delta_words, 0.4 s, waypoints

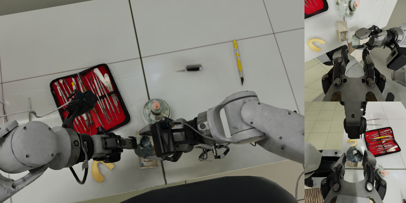R -16 826 125, -88 45 -18, -20 0 98, 51. L -62 783 118, 66 74 14, 73 -67 15, 41. Camera 967, 0 96 27, 100 0 0

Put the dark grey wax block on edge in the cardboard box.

R right 0 close 11 L right 25 down 31 away 4 tipaway 0 close 1
